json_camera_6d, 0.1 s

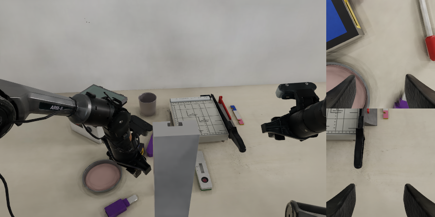R 304 58 643, -6 28 96, 100 -5 7, 52. L -92 163 707, 8 68 73, 76 43 -48, 52. Camera 603, 0 -79 -62
{"right": {"position": [0.304, 0.058, 0.643], "rotation": [-0.073, -0.958, 0.276, 0.996, -0.055, 0.073], "gripper": 0.052}, "left": {"position": [-0.092, 0.163, 0.707], "rotation": [0.639, -0.598, 0.485, 0.765, 0.425, -0.484], "gripper": 0.052}}

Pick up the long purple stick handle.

{"right": {"position": [0.304, 0.058, 0.643], "rotation": [-0.073, -0.958, 0.276, 0.996, -0.055, 0.072], "gripper": 0.052}, "left": {"position": [-0.065, 0.110, 0.761], "rotation": [0.451, -0.765, 0.461, 0.885, 0.313, -0.345], "gripper": 0.053}}
